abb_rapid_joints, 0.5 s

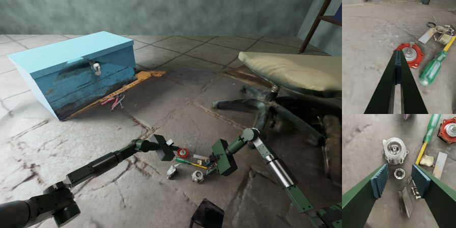R joints 132 -75 -117 -64 55 92 -75, 578 -193 59, -3 45 -89, 100 7 0, 42. L joints -122 -95 142 -51 -55 29 41, 720 -30 38, 37 -71 -60, -88 -47 0, 0. Torso joints 78. Base. Camera 136 1 818, 75 0 -66, 0 -100 0
T_ROB_R: MoveAbsJ [132.3,-74.5,-116.7,-63.8,55.1,92.3,-75.5], vmax, fine, tool0;
T_ROB_R: g_MoveTo 42.0;
T_ROB_L: MoveAbsJ [-121.9,-94.9,142.0,-51.3,-54.8,29.0,40.6], vmax, fine, tool0;
T_ROB_L: g_MoveTo 0.0;
Set_torso [78.0];
Set_base [0.0,0.0,0.0];

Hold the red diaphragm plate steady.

T_ROB_R: MoveAbsJ [131.9,-74.7,-116.9,-62.6,54.9,91.1,-76.4], vmax, fine, tool0;
T_ROB_R: g_MoveTo 40.8;
T_ROB_L: MoveAbsJ [-122.7,-96.9,141.3,-47.0,-57.4,27.9,44.6], vmax, fine, tool0;
